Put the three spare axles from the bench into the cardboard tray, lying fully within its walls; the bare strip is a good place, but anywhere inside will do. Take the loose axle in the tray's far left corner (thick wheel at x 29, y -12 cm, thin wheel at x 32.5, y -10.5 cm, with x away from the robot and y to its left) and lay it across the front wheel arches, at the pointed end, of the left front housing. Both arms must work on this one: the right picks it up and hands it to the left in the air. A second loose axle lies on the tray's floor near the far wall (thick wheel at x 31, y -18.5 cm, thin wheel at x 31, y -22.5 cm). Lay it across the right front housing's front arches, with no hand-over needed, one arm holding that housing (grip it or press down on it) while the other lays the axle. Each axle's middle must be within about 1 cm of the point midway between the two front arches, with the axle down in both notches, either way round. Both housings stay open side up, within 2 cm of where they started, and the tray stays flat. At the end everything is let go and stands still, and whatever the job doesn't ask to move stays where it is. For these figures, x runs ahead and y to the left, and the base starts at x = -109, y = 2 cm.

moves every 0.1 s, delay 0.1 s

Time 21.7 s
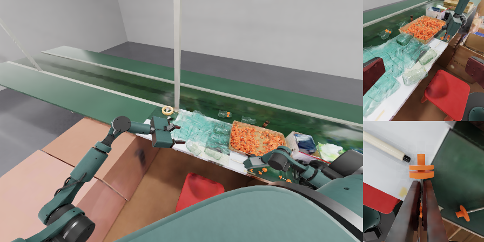C547 R613685333497598518599500514002e654611258 L506624347586547521525499403086e421608263 E479547

R500486500
R500490500
R500490500
R500487500
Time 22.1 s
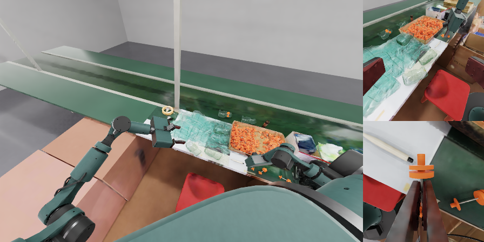C547 R613680333497598518599500514002e656610259 L506624347586547521525499403086e421608263 E479547

R500486501
R500486501
R500486500
R501487500
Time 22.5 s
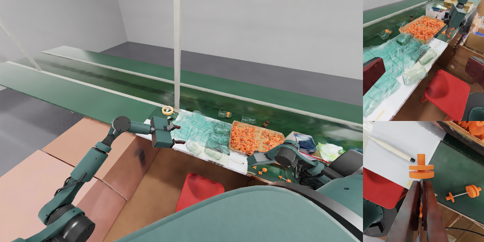C547 R613674333498598518599500514002e657608260 L506624347586547521525499403086e421608263 E479547

R501490500
R500496500
hold
hold
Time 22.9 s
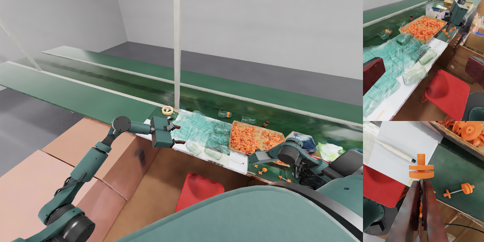C547 R614671333497598518599500514002e658607261 L506624347586547521525499403086e421608263 E479547

hold
R503501504e499501502
R510503515501502498500e497504507
R520505529503505496500e494508514
R530506541503507496500e492511519
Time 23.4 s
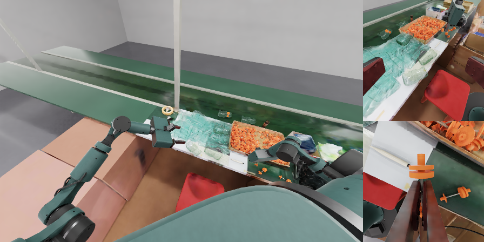C547 R618672339501598519599497510002e656609265 L506624347586547521525499403086e421607263 E479547

R537505549503509495500e489513525
R541504554504511496500e487513530
R543502555503511497500e485512533
R543500552502512498500e484510537
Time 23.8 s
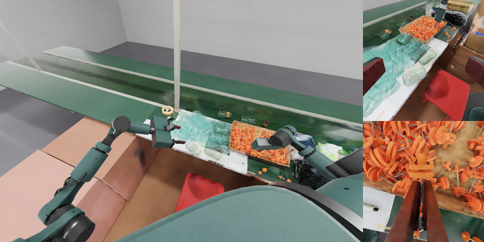C547 R639674365511597523599490492002e650614278 L506624347586547521525499403086e421607263 E479547

R540499547501513500500e483507539
R535499541500512502500e483504539
R528500535499511504500e484501537
R521500529499510505500e485498535
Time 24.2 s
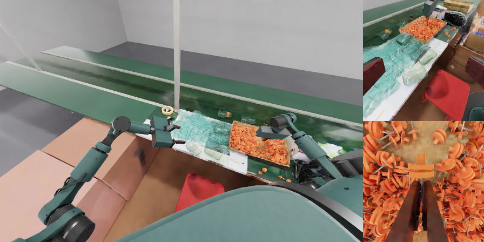C546 R652675379512597520596494474002e642616292 L504625345586547521524499403086e420608262 E479547

R514500523499508506500e487496530
R508501517498506506500e489496525
R504501512499504504500e492496519
R501501507500502503500e495498510
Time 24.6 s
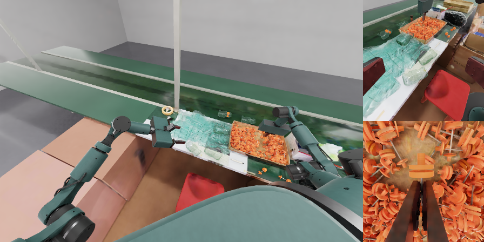C546 R655675386506598517594500466002e638616301 L504625345586547521524499403086e420608262 E479547

R500500503e498499505
hold
hold
hold
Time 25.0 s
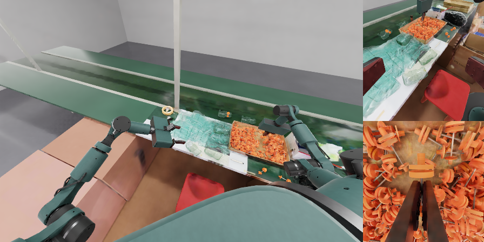C546 R655675386505598517594501466002e637615302 L504625345586547521524499403086e420608262 E479547

hold
R500506500
R500512500
R500514499
R500514499499500499500e509493498
R500514500e511491498
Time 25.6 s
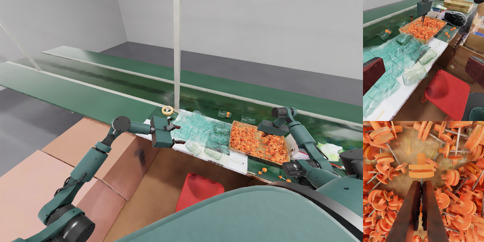C546 R654681386505598517594501466002e637616302 L504625345586547521524499403086e420608262 E479547

R501513500
R500511500
R500507500
R500504500e508494499
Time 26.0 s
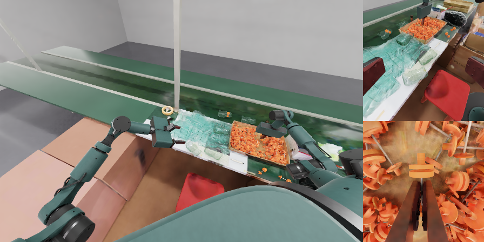C546 R655685386506598517594500465002e639614302 L504625345586547521524499403086e420608262 E479547

R500502500500499500514e508493499
R501500499500499500508
hold
hold
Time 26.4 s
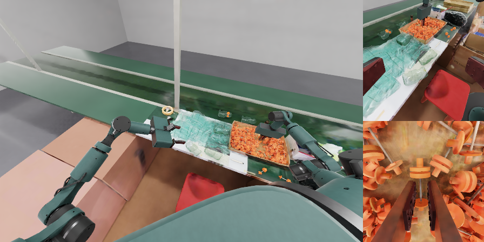C547 R656686388506599516594500467010e642612303 L506624347586547521525499403086e421607263 E479547

hold
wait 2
R500494500
R500488500
R500486500
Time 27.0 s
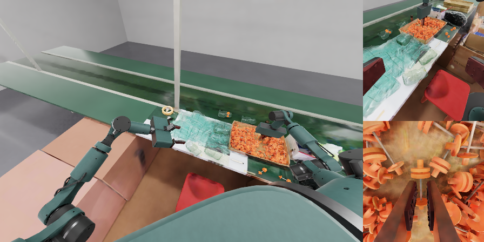C547 R656683388506598517595500467010e643611303 L506624347586547521525499403086e421607263 E479547

R500486500
R500486500e512488500
R500487500500500500510e513487500
R502486500500500500510
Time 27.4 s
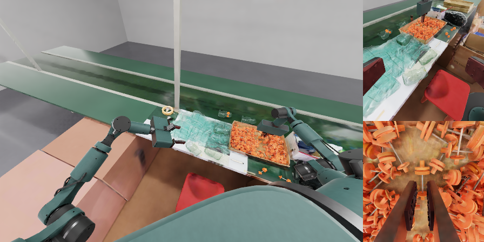C547 R656677388505598517594500467016e646609303 L506624347586547521525499403086e421607263 E479547

R500492500
hold
hold
hold
